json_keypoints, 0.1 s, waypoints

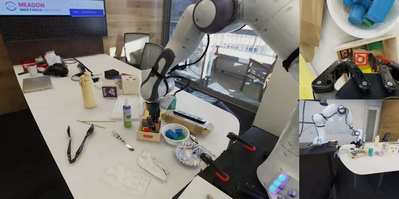R 596 -17 54, -13 -6 -99, -42 91 0, 41. Camera 12 542 648, 67 -58 -46, -65 -76 2
{"arm": {"points": [611.6, -9.6, 172.6, 609.0, -44.9, 53.9, 583.2, 10.9, 53.8]}}

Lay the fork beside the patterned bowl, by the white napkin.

{"arm": {"points": [610.2, 4.1, 212.7, 608.7, -33.0, 93.8, 581.4, 27.2, 93.8]}}
